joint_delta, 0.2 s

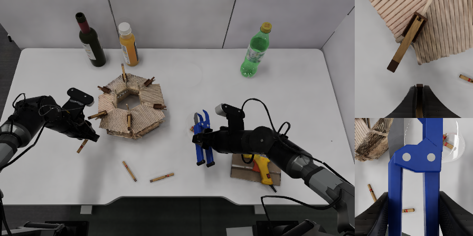R joints 28 84 -42 47 30 -6, 257 -84 141, 30 57 -77, 4 -81 -58, 46. L joints -2 84 -51 -15 51 34, 283 250 124, 14 -21 -97, -50 -86 11, 6. Camera -5 -8 859, 42 0 -91, 1 -100 0

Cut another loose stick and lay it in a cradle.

R500500500500500500499 L450484429411575569494
